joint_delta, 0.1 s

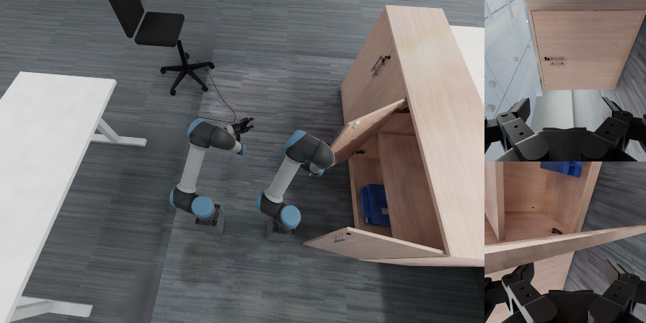R joints -207 -51 124 -203 -122 121, 534 -515 414, 26 -72 -64, -23 60 -77, 85. L joints -197 -37 104 -247 -133 90, 632 15 547, 50 -87 0, 0 0 -100, 85. Camera -269 -6 1855, 41 4 -91, 11 -99 0

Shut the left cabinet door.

R485492516486508489501 L500500500500500500501
